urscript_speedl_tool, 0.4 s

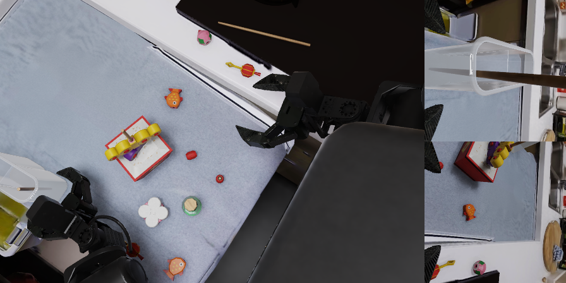R 57 763 254, -76 57 32, 40 2 92, 95. L -391 857 86, -74 50 46, 53 -1 85, 95. Camera 926, 0 97 22, 100 0 0

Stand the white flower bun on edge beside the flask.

speedl(in_tool([0.000, 0.000, 0.000, 0.00, 0.00, 0.00]), a=5) # right
rq_move(0) # right
speedl(in_tool([0.001, 0.001, -0.129, 0.00, 0.00, 0.00]), a=5) # left
rq_move(2) # left
